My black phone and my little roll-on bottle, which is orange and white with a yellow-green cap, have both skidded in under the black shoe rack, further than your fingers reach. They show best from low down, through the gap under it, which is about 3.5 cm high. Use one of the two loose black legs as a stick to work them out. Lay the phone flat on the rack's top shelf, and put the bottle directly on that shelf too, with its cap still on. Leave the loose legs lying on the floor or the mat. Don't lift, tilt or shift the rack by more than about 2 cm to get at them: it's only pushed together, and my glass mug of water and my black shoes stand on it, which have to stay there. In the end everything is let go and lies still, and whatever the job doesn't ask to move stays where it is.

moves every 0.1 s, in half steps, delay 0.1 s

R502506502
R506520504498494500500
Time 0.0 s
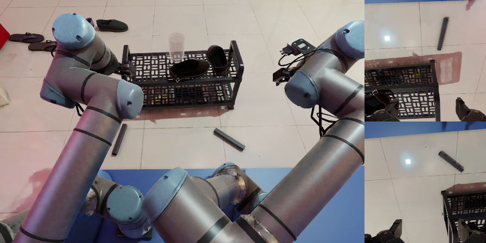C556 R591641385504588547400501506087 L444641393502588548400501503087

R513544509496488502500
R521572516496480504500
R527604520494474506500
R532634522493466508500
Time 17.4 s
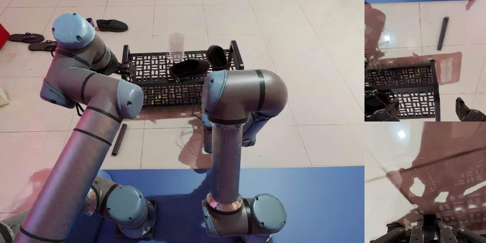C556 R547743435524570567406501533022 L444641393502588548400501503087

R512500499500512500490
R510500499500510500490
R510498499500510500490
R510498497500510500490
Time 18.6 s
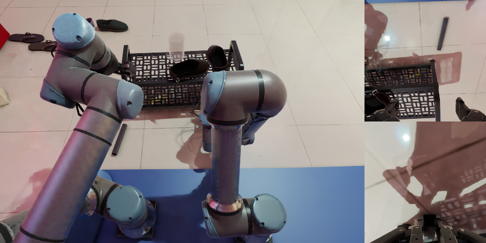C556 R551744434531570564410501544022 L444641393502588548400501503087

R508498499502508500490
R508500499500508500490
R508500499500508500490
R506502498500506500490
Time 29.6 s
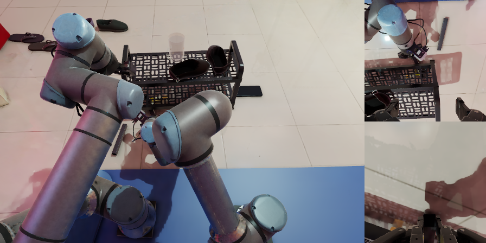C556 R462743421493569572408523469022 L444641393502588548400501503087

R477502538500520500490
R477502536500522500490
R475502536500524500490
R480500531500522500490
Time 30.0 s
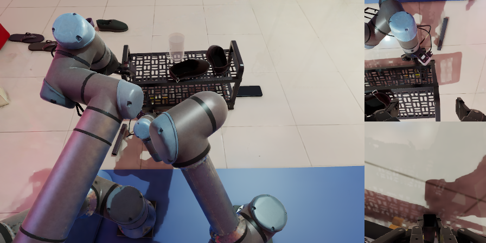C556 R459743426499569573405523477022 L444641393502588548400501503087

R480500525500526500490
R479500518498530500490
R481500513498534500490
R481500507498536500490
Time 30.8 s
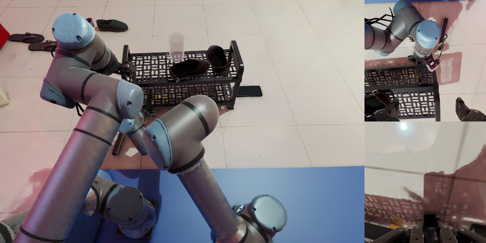C556 R455743428518570569403523503022 L444641393502588548400501503087

R501500458496534500490
R502498466496528500490
R504498474498520502490
R507498484498514502490
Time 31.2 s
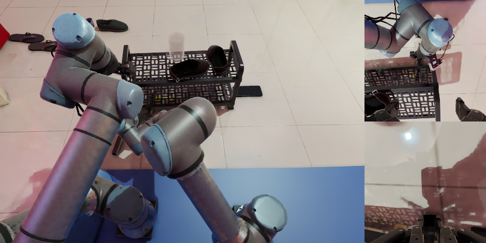C556 R455743424529571564404523518022 L444641393502588548400501503087

R509498493498508502490
R518498503
R525498512
R535498521496500500490
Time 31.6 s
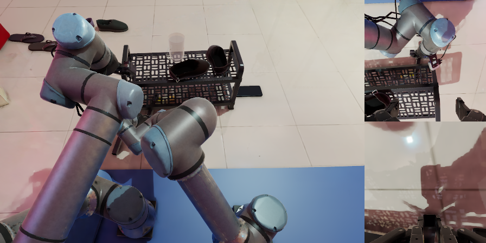C556 R456743423531572563405523520022 L444641393502588548400501503087

R538498525
R542498527
R542498527496500502490
R538498525
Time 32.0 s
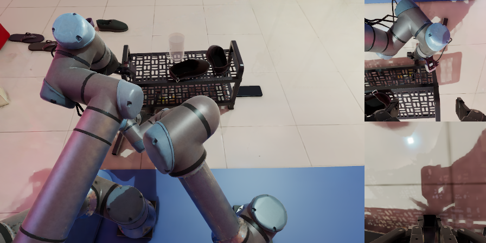C556 R460743425531572562405523520022 L444641393502588548400501503087

R538498523496502502490
R540498523496504502490
R543498517494510502490
R545498511494516502490
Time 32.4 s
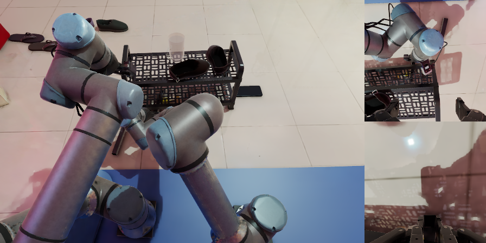C556 R465743428531574560405523521022 L444641393502588548400501503087

R546498503492524503490
R544498497492530503490
R540498495492536503490
R537498493492540503490
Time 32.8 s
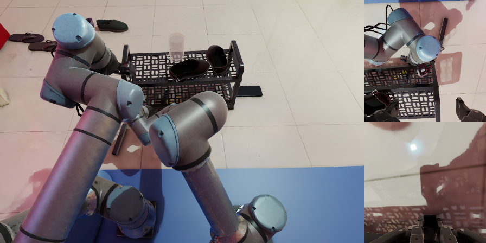C556 R469743429535576555407523528022 L444641393502588548400501503087

R535498493494542504490
R533498490494544504490
R531498486494544504490
R529498484494544504490
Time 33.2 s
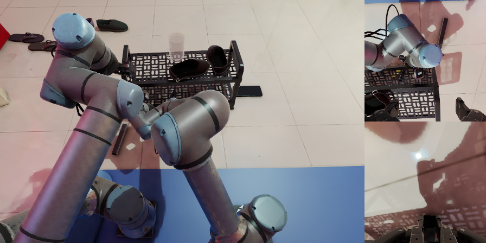C556 R474744428544578545413523544022 L444641393502588548400501503087

R529496482494544506490
R530496480494542506490
R530498478494540506490
R530498476494538506490
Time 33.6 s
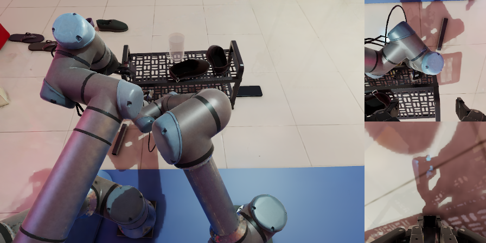C556 R477744426549580536421523557022 L444641393502588548400501503087

R532498472494536506490
R532496468494534506490
R535496466493532508490
R535496464493532508490
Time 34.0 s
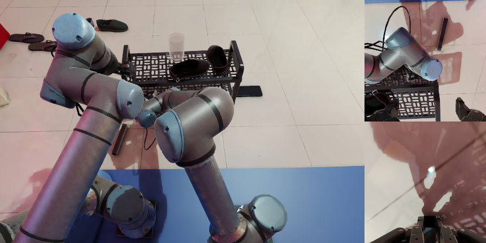C556 R481744422552582525431523569022 L444641393502588548400501503087

R528496470496526506490
R530498470496524506490
R530498468496522506490
R533498466496522506490
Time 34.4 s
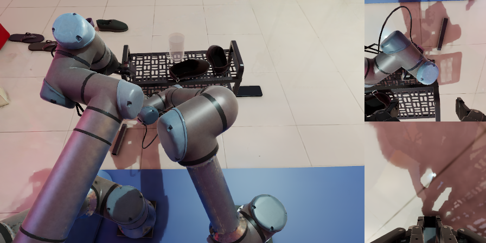C556 R484744418552584517438523575022 L444641393502588548400501503087

R533498464496522506490
R535498462496522506490
R533498464496522506490
R533498464498520506490
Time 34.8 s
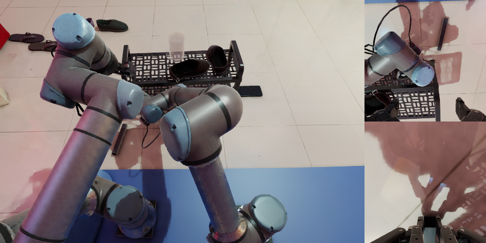C556 R488744414552585512444523579022 L444641393502588548400501503087

R533498464498518504490
R533496462500516502490
R533496464500516502490
R531496464500514500490
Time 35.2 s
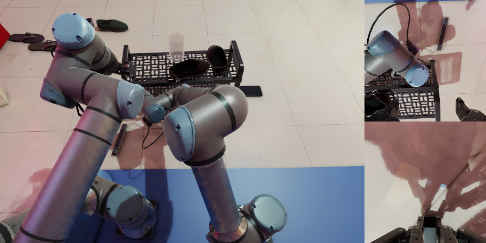C556 R491744410551586507450523583022 L444641393502588548400501503087

R528498468500514500490
R526498470500512500490
R524498472500512500490
R520498477500510500490
